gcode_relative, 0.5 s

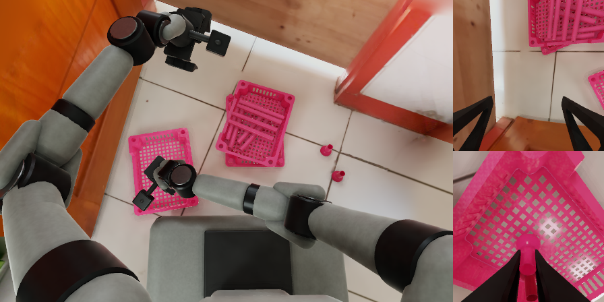R 311 221 39, 2 13 -99, 62 78 12, 17. L 580 107 310, 25 -34 -91, -86 34 -37, 88. Camera 121 57 942, 30 -2 -95, -1 -100 1

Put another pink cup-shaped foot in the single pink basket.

T1 G91 G1 X0.7 Y0.0 Z-0.7 A0.2 B-0.2 C-0.1 S36.1
T2 G91 G1 X0.0 Y0.0 Z0.0 A0.0 B0.0 C0.0 S90.0
